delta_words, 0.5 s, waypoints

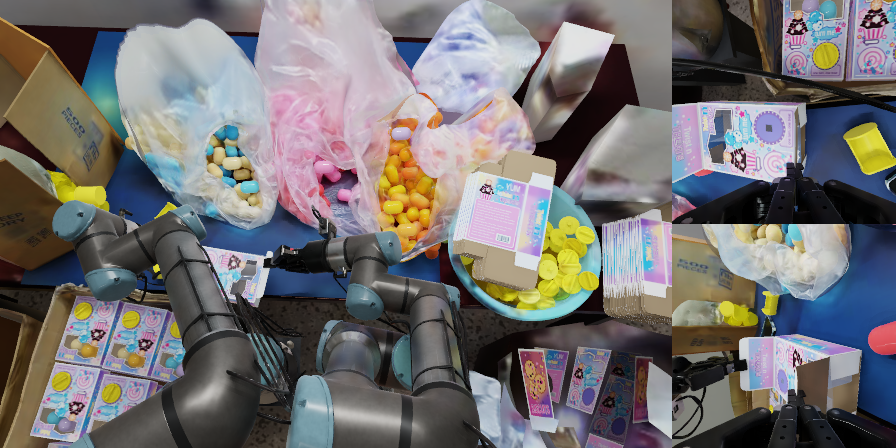R -161 1085 339, -90 44 2, 44 89 -8, 1. L -374 1077 351, 33 94 8, -93 31 17, 1. Camera 1209, 0 93 38, 100 0 0

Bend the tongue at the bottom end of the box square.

R away 1 close 1 L left 9 down 4 away 3 tipnear 5 tipright 26 close 1
